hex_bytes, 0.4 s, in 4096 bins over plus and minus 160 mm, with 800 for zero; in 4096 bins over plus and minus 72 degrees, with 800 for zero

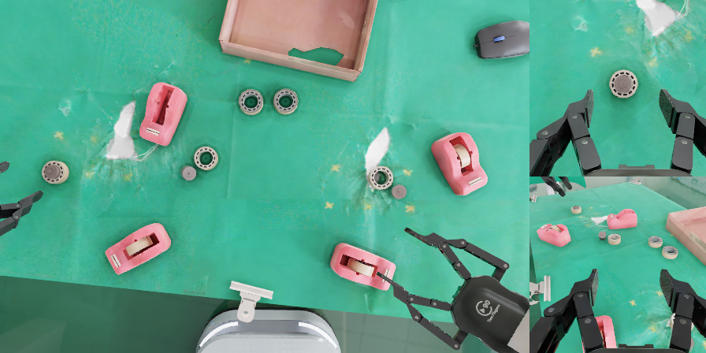R 167 535 -74, -80 31 51, 53 -1 85, 64. L -391 627 25, 34 85 40, 76 0 -65, 66. Camera 709, -1 100 5, 100 1 0

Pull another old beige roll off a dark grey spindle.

80080080080080080059A79D7DB9ED80280680B6C0
